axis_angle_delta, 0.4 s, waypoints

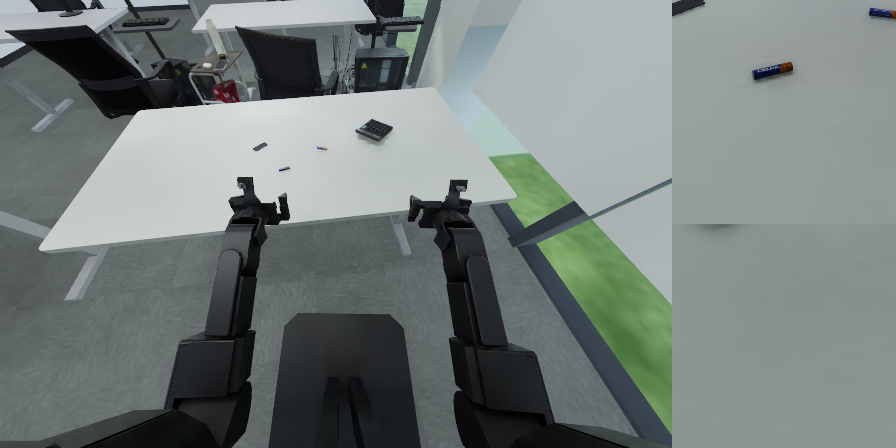R 550 -234 112, 93 1 -36, 0 -100 -1, 99. L 557 232 113, 94 0 -35, 0 -100 1, 99. Base. Camera 218 23 545, 50 2 -87, 1 -100 -1

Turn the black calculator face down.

left position: 0.0 0.0 0.0
base: 1.7 1.2 -0.9
